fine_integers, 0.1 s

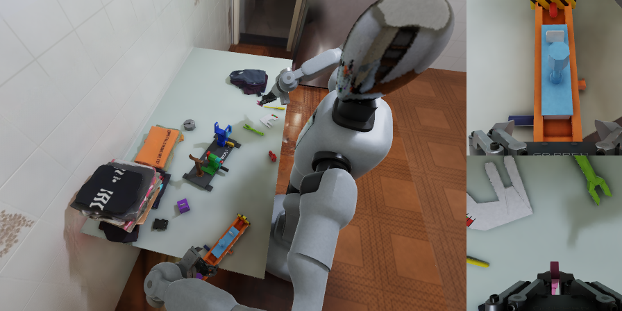R 355 -455 131, 48 -22 -85, 70 68 21, 9. L 282 424 82, -16 -48 -86, -95 31 0, 89. Camera 134 540 1041, 21 -53 -82, -93 -38 0
35537,-45454,13117,10687,23559,-49,882,28228,42414,8187,15694,-21667,4301,8867

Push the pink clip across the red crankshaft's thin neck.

35949,-42675,15941,11672,23725,654,0,28239,42411,8199,15714,-21660,4320,8991
